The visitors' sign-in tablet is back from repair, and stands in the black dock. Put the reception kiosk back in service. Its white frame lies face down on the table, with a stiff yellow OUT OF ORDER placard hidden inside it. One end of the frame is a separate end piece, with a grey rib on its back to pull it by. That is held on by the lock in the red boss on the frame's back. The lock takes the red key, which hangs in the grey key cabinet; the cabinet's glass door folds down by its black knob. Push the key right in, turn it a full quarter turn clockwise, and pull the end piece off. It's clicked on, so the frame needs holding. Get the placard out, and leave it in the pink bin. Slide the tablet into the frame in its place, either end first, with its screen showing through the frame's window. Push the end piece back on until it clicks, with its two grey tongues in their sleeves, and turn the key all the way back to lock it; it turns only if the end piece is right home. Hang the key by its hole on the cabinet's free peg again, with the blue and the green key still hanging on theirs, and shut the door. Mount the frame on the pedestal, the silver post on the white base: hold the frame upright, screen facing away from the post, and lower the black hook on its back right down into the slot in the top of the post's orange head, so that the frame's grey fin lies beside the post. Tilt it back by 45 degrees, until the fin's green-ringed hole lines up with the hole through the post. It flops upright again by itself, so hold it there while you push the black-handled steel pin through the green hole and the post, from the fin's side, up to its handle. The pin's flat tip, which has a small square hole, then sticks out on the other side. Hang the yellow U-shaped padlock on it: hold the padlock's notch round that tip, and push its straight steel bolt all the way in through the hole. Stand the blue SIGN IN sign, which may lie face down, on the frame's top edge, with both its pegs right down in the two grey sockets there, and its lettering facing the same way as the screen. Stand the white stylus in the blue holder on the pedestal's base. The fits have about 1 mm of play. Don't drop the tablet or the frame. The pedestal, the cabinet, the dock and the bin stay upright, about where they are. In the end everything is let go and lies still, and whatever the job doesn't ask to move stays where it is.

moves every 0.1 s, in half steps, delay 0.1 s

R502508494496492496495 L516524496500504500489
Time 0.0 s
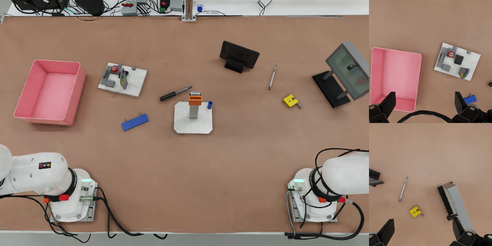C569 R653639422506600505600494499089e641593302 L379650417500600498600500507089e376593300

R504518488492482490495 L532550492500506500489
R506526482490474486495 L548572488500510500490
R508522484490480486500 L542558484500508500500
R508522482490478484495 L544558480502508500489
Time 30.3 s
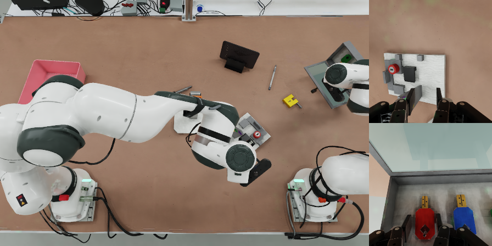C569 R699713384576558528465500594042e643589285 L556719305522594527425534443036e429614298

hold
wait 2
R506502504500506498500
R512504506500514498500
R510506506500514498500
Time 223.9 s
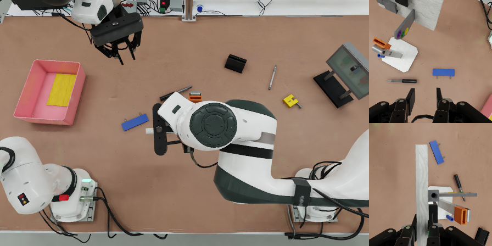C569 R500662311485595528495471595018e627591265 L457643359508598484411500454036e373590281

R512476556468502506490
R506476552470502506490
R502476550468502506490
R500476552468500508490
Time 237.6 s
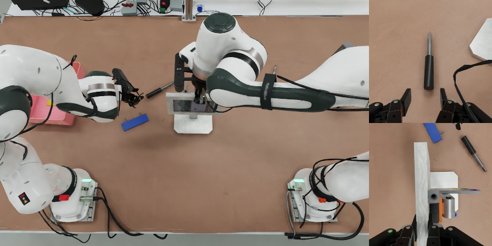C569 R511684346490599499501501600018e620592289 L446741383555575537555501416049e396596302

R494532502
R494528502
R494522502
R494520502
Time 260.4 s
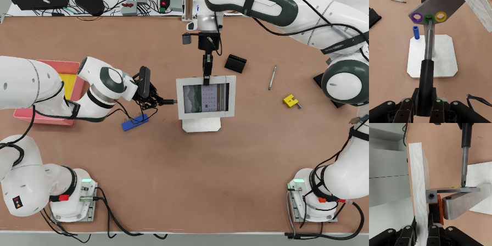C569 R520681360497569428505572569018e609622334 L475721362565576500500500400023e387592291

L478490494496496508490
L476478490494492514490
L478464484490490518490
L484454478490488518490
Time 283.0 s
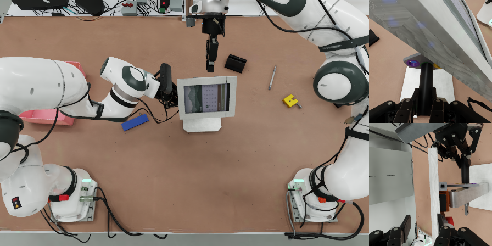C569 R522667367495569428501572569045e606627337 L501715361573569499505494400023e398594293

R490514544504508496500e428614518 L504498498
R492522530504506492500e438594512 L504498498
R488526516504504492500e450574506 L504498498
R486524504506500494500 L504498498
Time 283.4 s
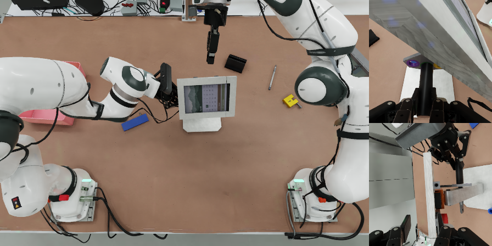C569 R523666373492569428505572569045e600637339 L501715361573569499505494400023e398594293

R486520498504496496500 L504498498
R490518498 L504498498
R494520502 L504498498
R496520502 L504498498
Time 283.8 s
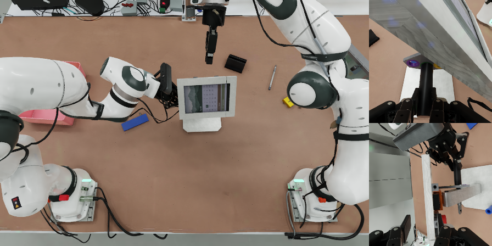C569 R522666373493570429504571570045e598640339 L501715361573569499505494400023e398594293

R494520502 L504498498
R494512504 L504498498
R496502506 L504498498
R500492508506502498500 L504498498
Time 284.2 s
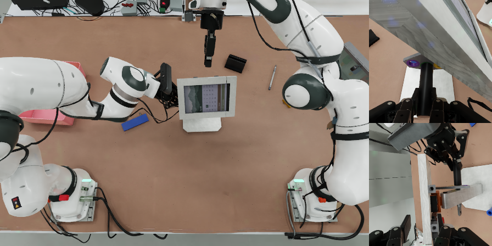C569 R521669372495569428504573569045e596643340 L501715361573569499505494400023e398594293

R504490508506502498500 L504498498
R504490506 L504498498
R504496502 L504498498
L504498498
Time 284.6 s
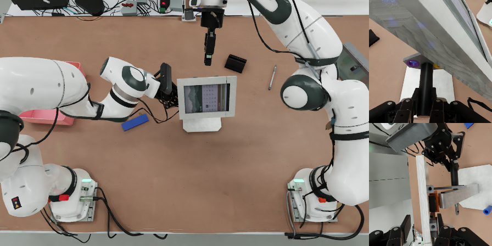C569 R521668374494571430505570571045e595644340 L501715361573569499505494400023e398594293

R500500494 L504498498
R500498494 L504498498
R500500496 L504498498
L504498498
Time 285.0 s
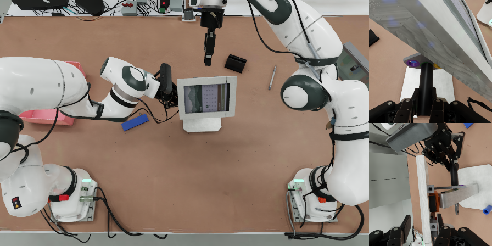C569 R521668373494571430505570571045e595644339 L501715361573569499505494400023e398594293

L504498498
L504498498
R502496502 L504498498
R502496502 L504498498
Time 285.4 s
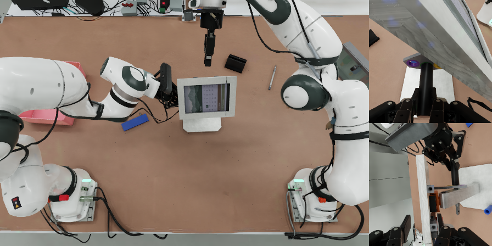C569 R521669373495570429505571570045e595644340 L501715361573569499505494400023e398594293

R500494502 L504498498
R500496500 L504498498
L504498498
L504498498
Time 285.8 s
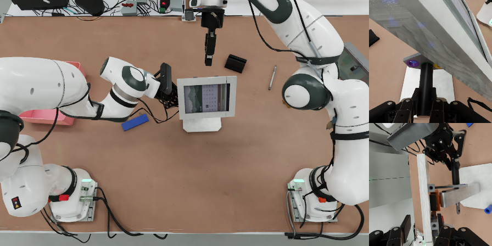C569 R521668373495570429505571570045e596643340 L501715361573569499505494400023e398594293

L504498498
R498504502 L504498498
L504498498
L504498498
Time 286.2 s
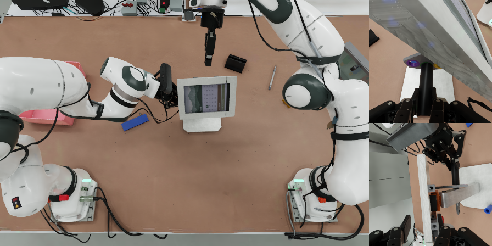C569 R521668373495571429505571571045e596643339 L501715361573569499505494400023e398594293

L504498498
L504498498
R500502502e500502500 L504498498
R498508508502502498500e502496500 L504498498
R498518514506506494500e504486498 L504498498
R500530522510508490500e508476494 L504498498
R502540528514512484500e512462490 L504498498
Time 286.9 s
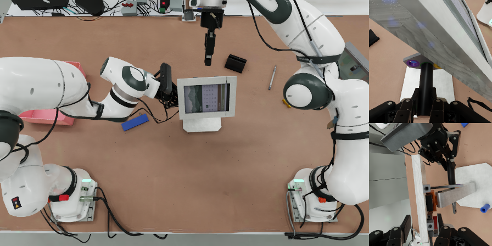C569 R521670375495573432507568573045e596642339 L501715361573569499505494400023e398594293

R512550536518516480500e516448484 L504498498
R528558548522520474500e522432478 L504498498
R548562560526522470500e526420472 L504498498
R566560566528524472500e532412466 L504498498
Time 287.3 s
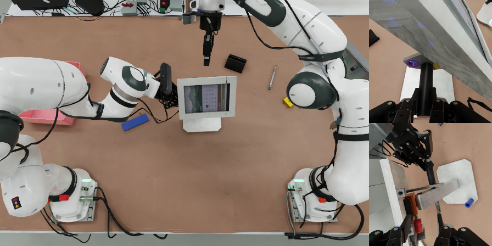C569 R523681384498581442522557579045e599636338 L501715361573569499505494400023e398594293

R590562576530526472500e538406462 L504498498
R620564584534528468500e544398454 L504498498
R650562586536528468500e546396446 L504498498
R674554584536530468500e550394438 L504498498
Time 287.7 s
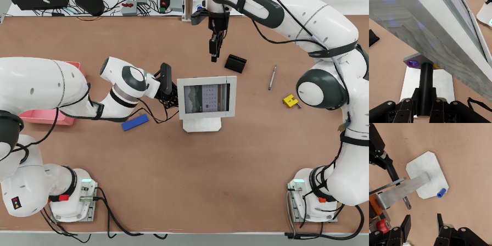C569 R537692399503590457540539583045e604626334 L501715361573569499505494400023e398594293

R698546576536530470500e554394430 L504498498
R718538566536530472500e558396424 L504498498
R732532550534530476500e562398418 L504498498
R738526528532530480500e566404412 L504498498
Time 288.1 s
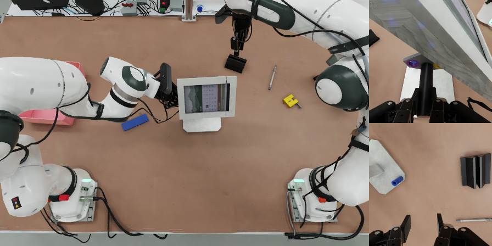C569 R568700414512596473557515580045e612613327 L501715361573569499505494400023e398594293

R738524506530528484500e568410410 L504498498
R732524484528528486500e570418406 L504498498
R720524464524526490500e570426406 L504498498
R702528446522524496500e570434408 L504498498
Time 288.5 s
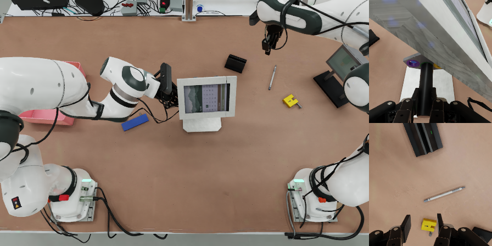C569 R606706417518597485569498573045e621602317 L501715361573569499505494400023e398594293

R678532434520522500500e570444410 L504498498
R654534424518520502500e570452412 L504498498
R628534418516518506500e568460418 L504498498
R602532420514516508500e564466422 L504498498
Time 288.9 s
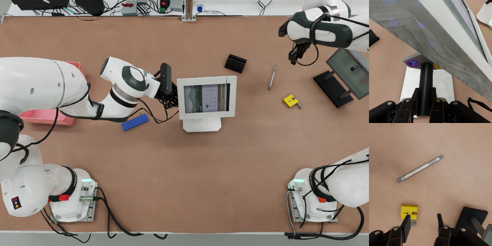C569 R631713409519598490574492567045e630596308 L501715361573569499505494400023e398594293

R582528426514516510500e560474430 L504498498
R566522434512516510500e552478436 L504498498
R550516446512514508500e546484446 L504498498
R534506462510512508500e536488456 L504498498
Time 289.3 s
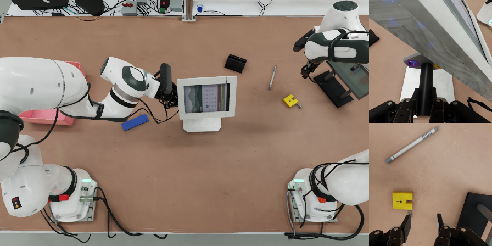C569 R646722395514599493578493562045e638592299 L501715361573569499505494400023e398594293

R520496480508510506500e528492466 L504498498
R510486498508510504500e520494478 L504498498
R504480510506508502500 L504498498
R502476518506508502500 L504498498
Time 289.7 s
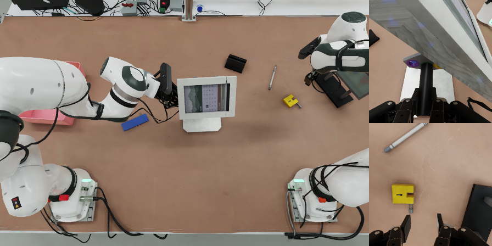C569 R648725390512599494579494561045e641591295 L501715361573569499505494400023e398594293

R504476520506508500500 L504498498
R506476520506508500500 L504498498
R508476520506508500500 L504498498
R508476518506508500500 L504498498
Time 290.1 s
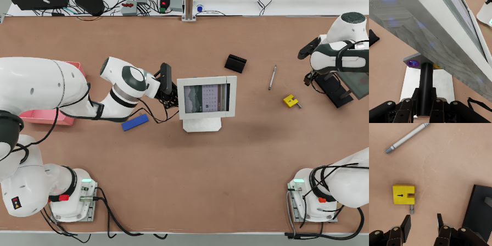C569 R647724390512599495579493561045e641591295 L501715361573569499505494400023e398594293

R506480514504506500500 L504498498
R504488508 L504498498
R500496504 L504498498
L504498498
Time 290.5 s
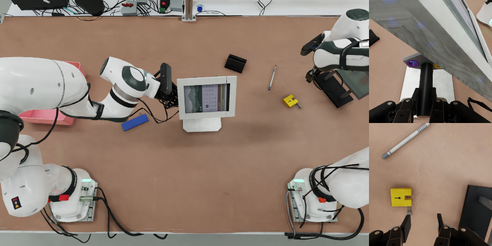C569 R648721392511599498581492558045e642591294 L501715361573569499505494400023e398594293

L504498498
R502504498 L504498498
R502502498 L504498498
L504498498
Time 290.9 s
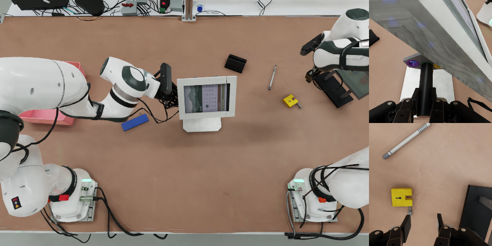C569 R648721392511599497581492558045e642591293 L501715361573569499505494400023e398594293

L504498498
R502502502 L504498498
R502504502 L504498498
R502504502 L504498498
R502504502 L504498498
R502504502 L504498498
R502504502 L504498498
R502504502 L504498498
R502504502 L504498498
R502504502 L504498498
L504498498
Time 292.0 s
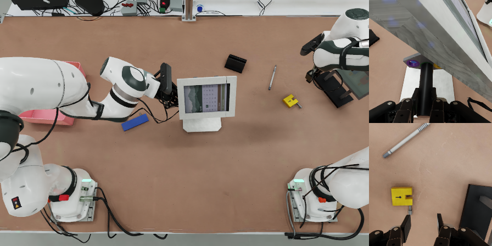C569 R648721392512599497581492558045e642591294 L501715361573569499505494400023e398594293

L504498498
L504498498
L504498498
L504498498
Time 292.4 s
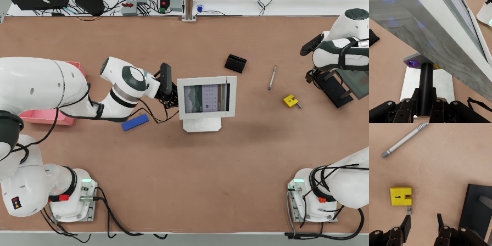C569 R648722392512599496581492558045e642591294 L501715361573569499505494400023e398594293

L504498498
L504498498
R500516476502500506494 L504498498
R502532450502502510494 L504498498
R502534448504502510494 L504498498
R502538434504502514493 L504498498
R498534432506502516494 L504498498
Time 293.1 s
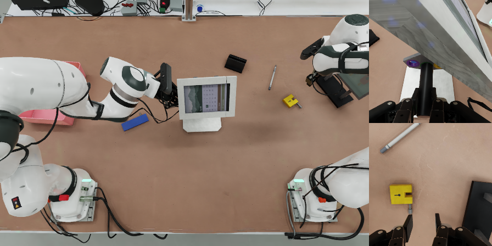C569 R650727388511599496582493557039e642591294 L501715361573569499505494400023e398594293

R494526430506500518494 L504498498
R490512444506500516500 L504498498
R488506448508498516500 L504498498
R486502454508498516500 L504498498
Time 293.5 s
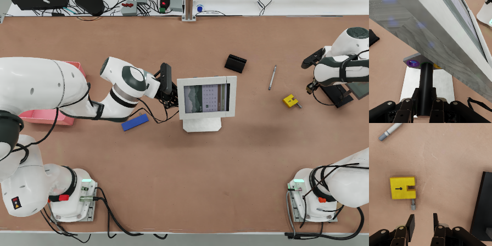C569 R651732381508600496583495555033e644590293 L501715361573569499505494400023e398594293

R488502456508498516500 L504498498
R488500458506498514500 L504498498
R488498462506498514500 L504498498
R488498466506498514500 L504498498
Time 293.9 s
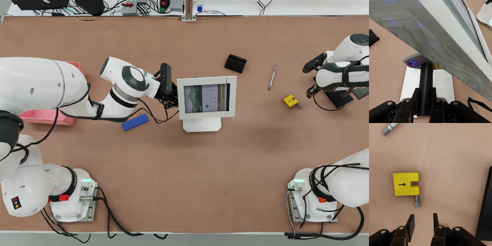C569 R651734377506600497584497555033e645590291 L501715361573569499505494400023e398594293

R488498468506498514500 L504498498
R488498468506498514500 L504498498
R486496470506498512500 L504498498
R486492476506498512500 L504498498
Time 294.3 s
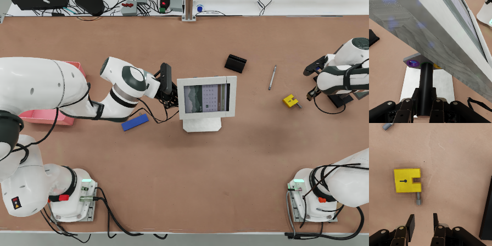C569 R652736375504600497584498555033e646590290 L501715361573569499505494400023e398594293

R484490480506498512500 L504498498
R486488484506498512500 L504498498
R486488484506498512500 L504498498
R486488484506498510500 L504498498
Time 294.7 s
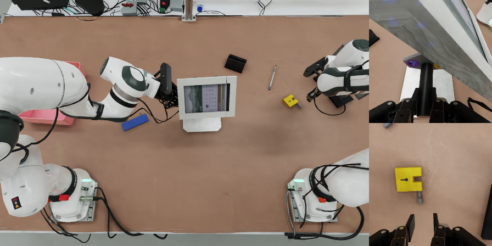C569 R652736374504600497584498555033e647590289 L501715361573569499505494400023e398594293

R484486486506498510500 L504498498
R486486492506498508500 L504498498
R490486498504500506500 L504498498
R496490502 L504498498
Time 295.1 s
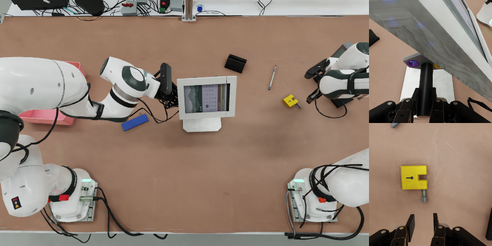C569 R650736372500600499583501556033e649590286 L501715361573569499505494400023e398594293

R500496504 L504498498
R504502504 L504498498
R504506502 L504498498
R504506502 L504498498
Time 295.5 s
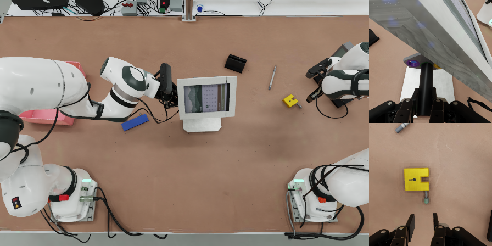C569 R649734372498600500583501555033e651590284 L501715361573569499505494400023e398594293

R504506502 L504498498
R504506502 L504498498
R504506502 L504498498
R504506502 L504498498
R504506502 L504498498
R504506502 L504498498
R504504504 L504498498
R502502506 L504498498
R500500506 L504498498
R498498504 L504498498
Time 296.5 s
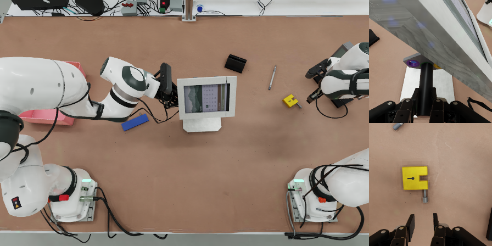C569 R650735372499600500583501555033e650590285 L501715361573569499505494400023e398594293

R496498502 L504498498
R494498500 L504498498
R494498498 L504498498
R496498498 L504498498
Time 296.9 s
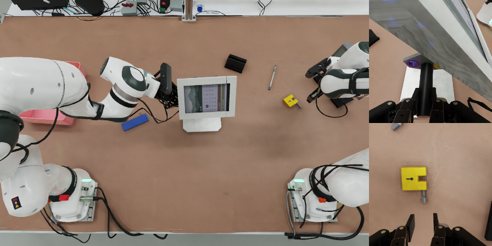C569 R650735372500600499583501556033e649590285 L501715361573569499505494400023e398594293

L504498498
L504498498
L504498498
R496526498 L504498498
R492554496 L504498498
R492578496 L504498498
R500592496500496498500 L504498498
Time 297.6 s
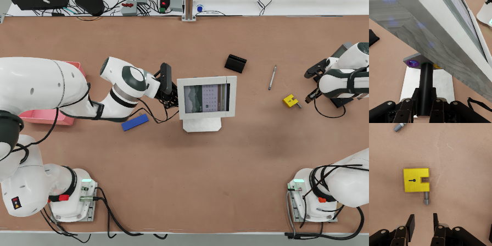C569 R647738372497600499584503554033e647590289 L501715361573569499505494400023e398594293

R512578496500496494500 L504498498
R520568500500496492500 L504498498
R520556504502498494500 L504498498
R514544508 L504498498
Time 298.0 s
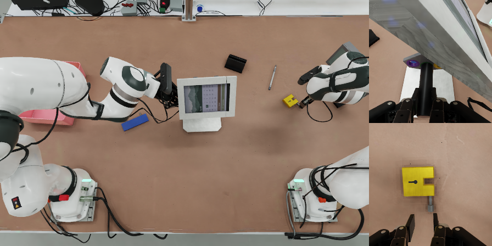C569 R647749370498600498583503555033e639592299 L501715361573569499505494400023e398594293

R514538510 L504498498
R514528508 L504498498
R516524508 L504498498
R518522508 L504498498
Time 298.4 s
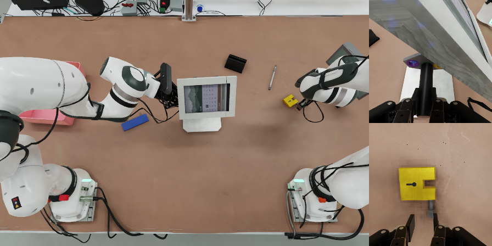C569 R646753370498600498583503555033e634594305 L501715361573569499505494400023e398594293

R520522508 L504498498
R520516508 L504498498
R522516506 L504498498
R520516506 L504498498
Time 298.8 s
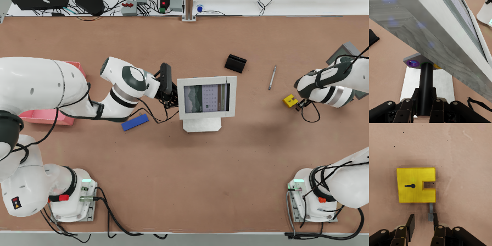C569 R646755371498600498583503555033e632595308 L501715361573569499505494400023e398594293

R518514506 L504498498
R518514506 L504498498
R518512506 L504498498
R520508506 L504498498
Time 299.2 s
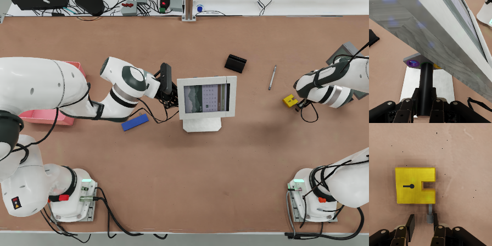C569 R646757371498600498583503555033e631596309 L501715361573569499505494400023e398594293

R520506506 L504498498
R520504506 L504498498
R518504506 L504498498
R516504504 L504498498
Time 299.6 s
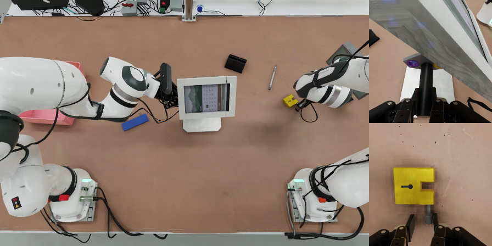C569 R647757371498600498583502556033e631596310 L501715361573569499505494400023e398594293

R510504502 L504498498
R504502500 L504498498
L504498498
L504498498
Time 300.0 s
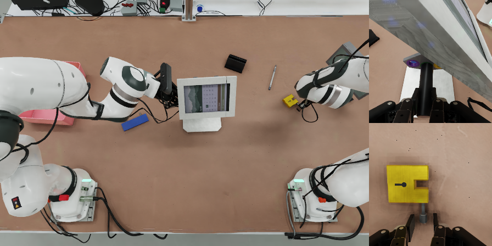C569 R649758371499600499583501556033e631597310 L501715361573569499505494400023e398594293

L504498498
L504498498
R498498500500500500467 L504498498
R498498500500500500467 L504498498
R498498500500500500468 L504498498
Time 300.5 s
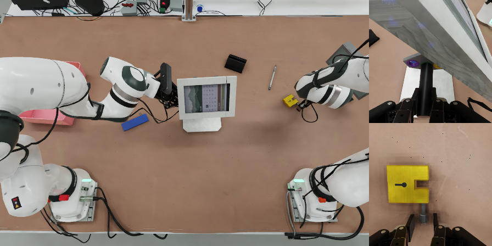C569 R649758371499600499583501556025e631597310 L501715361573569499505494400023e398594293

R498498500500500500483 L504498498
R498498500500500500489 L504498498
R498498500500500500489 L504498498
R498500500500500500489 L504498498
R498500500 L504498498
R500498500 L504498498
R500498500 L504498498
L504498498
L504498498
L504498498
R502492500 L504498498
R502484500 L504498498
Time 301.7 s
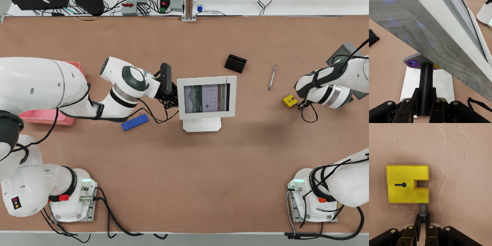C569 R649757371499600499583501556012e631597310 L501715361573569499505494400023e398594293

R500456498498502500490 L504498498
R494428498498504502490 L504498498
R478420496494516506490 L504498498
R460422496494526512490 L504498498
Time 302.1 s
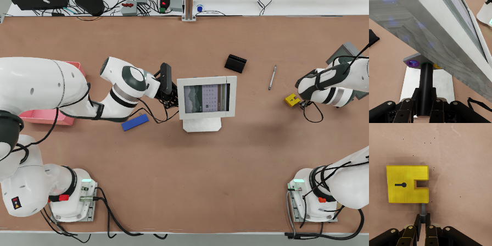C569 R651754372504600498583498555012e632596308 L501715361573569499505494400023e398594293

R450436494490536514490 L504498498
R452450494488540512490 L504498498
R454462496484544510490 L504498498
R456470498482548508490 L504498498
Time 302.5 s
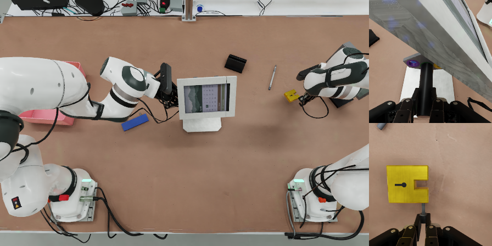C569 R645747372498600493592505539012e637592300 L501715361573569499505494400023e398594293

R452472500482550508490 L504498498
R448474502482552508490 L504498498
R446476504480552508490 L504498498
R446478504478554508490 L504498498
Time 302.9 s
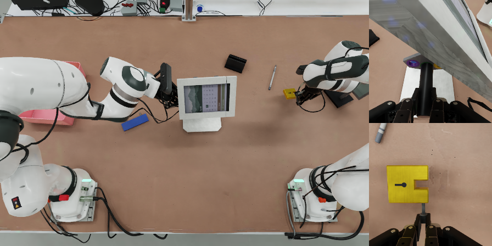C569 R639744371492599485598510515012e637592300 L501715361573569499505494400023e398594293

R448480506478554508490 L504498498
R452484508476552506490 L504498498
R454486508476552504490 L504498498
R454490508474550502490 L504498498
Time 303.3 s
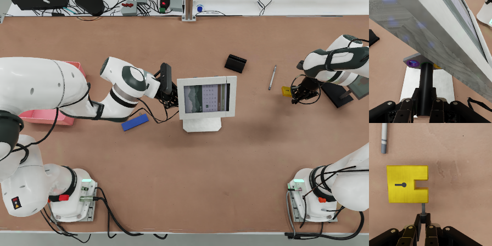C569 R630740371482596478597515483012e636592300 L501715361573569499505494400023e398594293

R454490508474550502490 L504498498
R452492508472550502490 L504498498
R452490508472550502490 L504498498
R452490510470550502490 L504498498
